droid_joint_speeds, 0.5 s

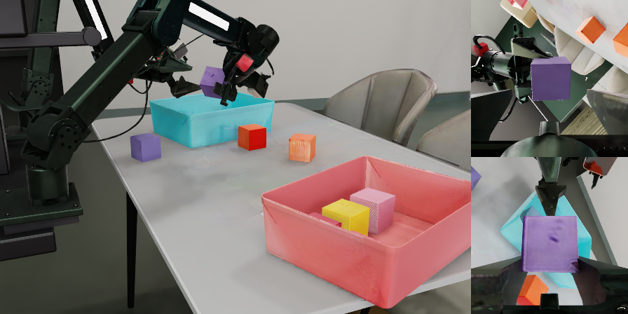R joints 28 144 124 -33 -52 75, 465 132 199, -3 89 -46, 51 41 75, 49. L joints 12 103 33 58 53 -28, 405 189 210, 72 -68 -12, 47 61 -64, 97. Camera -32 -1060 415, 39 87 -31, 91 -41 0

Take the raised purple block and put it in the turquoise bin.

[0.00, 0.00, 0.00, 0.00, 0.00, 0.00, 0.94, -0.12, 0.14, 0.14, 0.04, -0.12, -0.04, 0.01]
